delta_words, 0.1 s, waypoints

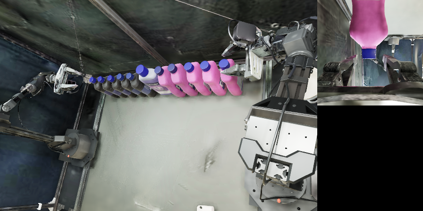R -119 601 346, -93 34 16, -17 -1 -99, 54. L -807 590 462, 95 25 -17, -18 -1 -98, 53. Camera 823, -48 81 34, 86 51 0

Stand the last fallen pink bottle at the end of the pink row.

R right 10 up 12 tipright 1 open 1 L right 0 tipaway 0 open 1
